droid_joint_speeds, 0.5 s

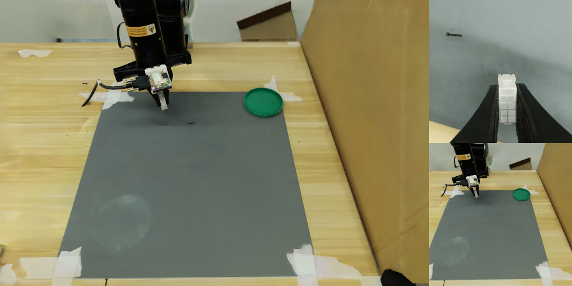R joints -6 77 -29 13 35 -37, 221 7 50, 21 11 -97, 36 -93 -3, 10. Camera 640 117 458, -60 0 -80, -2 100 1

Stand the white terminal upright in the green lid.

[0.58, 0.03, -0.02, -0.21, -0.07, 0.65, 1.00]
